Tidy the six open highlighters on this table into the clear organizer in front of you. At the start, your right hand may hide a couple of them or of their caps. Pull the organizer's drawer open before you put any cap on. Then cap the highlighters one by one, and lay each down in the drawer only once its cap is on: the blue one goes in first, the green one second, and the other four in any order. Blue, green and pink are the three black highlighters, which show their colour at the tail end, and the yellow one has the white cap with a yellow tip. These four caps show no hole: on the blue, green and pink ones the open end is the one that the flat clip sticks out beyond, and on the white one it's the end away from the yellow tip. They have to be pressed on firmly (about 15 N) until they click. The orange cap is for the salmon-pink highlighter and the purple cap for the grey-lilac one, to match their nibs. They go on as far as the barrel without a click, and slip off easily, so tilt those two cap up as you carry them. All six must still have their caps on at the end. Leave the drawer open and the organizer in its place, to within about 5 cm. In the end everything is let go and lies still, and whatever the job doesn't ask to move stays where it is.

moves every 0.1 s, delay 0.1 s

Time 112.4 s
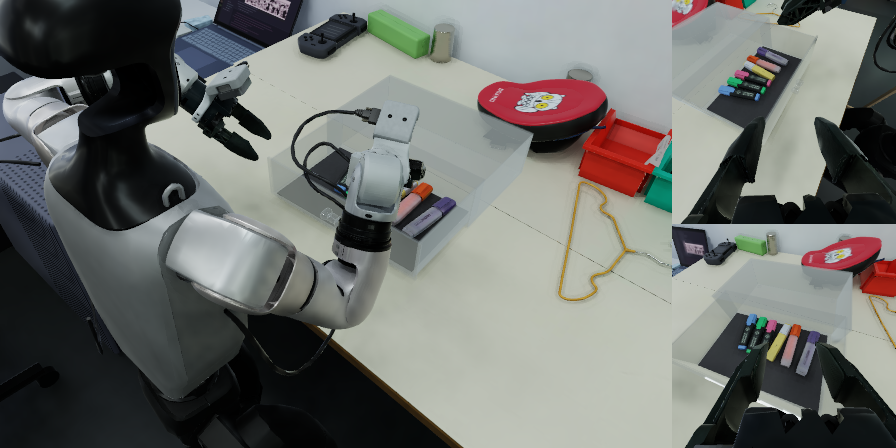C545 R526638417531552580593499464051e504636354 L474637427579559480478497403052e398611416

R502498499
R502498499
R502499499
hold
hold
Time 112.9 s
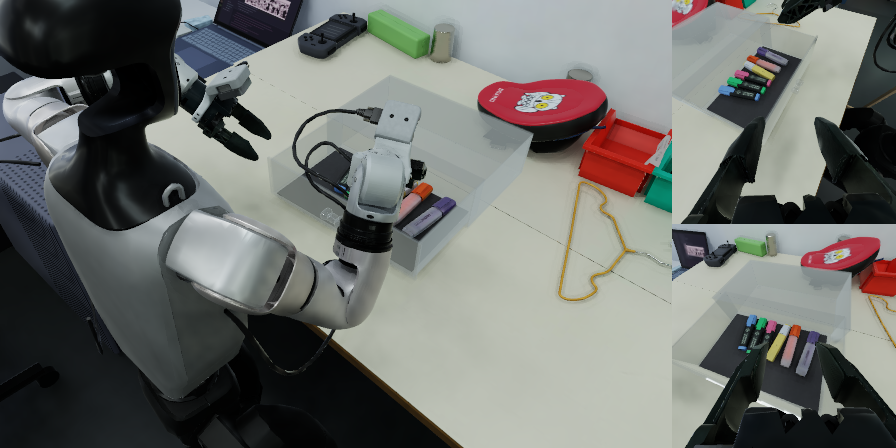C545 R526637417531552580593500464051e504636354 L474637427579559480478497403052e398611416

hold
hold
hold
hold
hold
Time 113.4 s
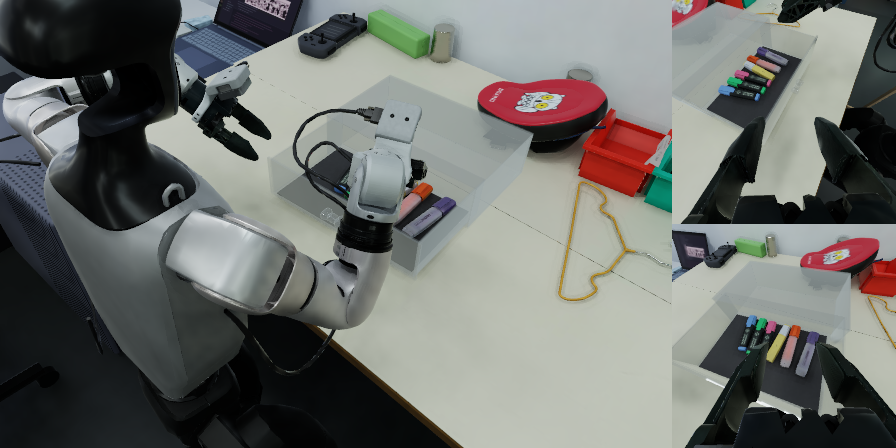C545 R526637417531552580593500464051e505636354 L474637427579559480478497403052e398611416

hold
hold
hold
hold
hold
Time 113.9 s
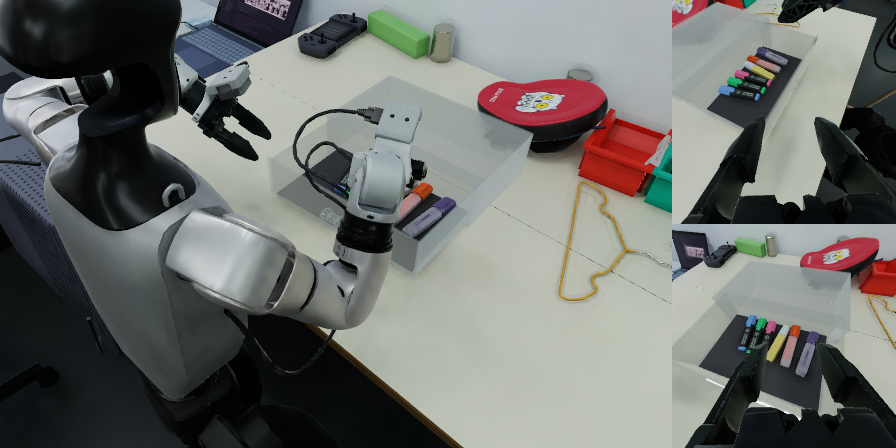C545 R526637417531552580593500464051e505636353 L474637427579559480478497403052e398611416

hold
hold
hold
hold
hold
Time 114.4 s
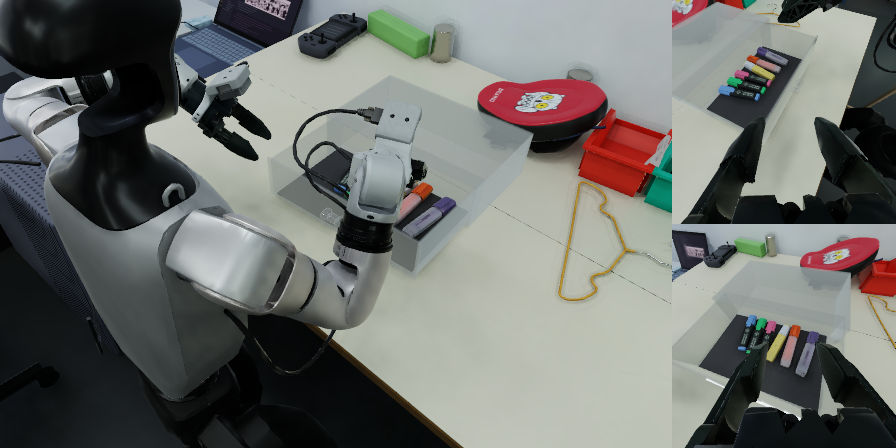C545 R526637417531552580593500464051e505636353 L474637427579559480478497403052e398611416

done
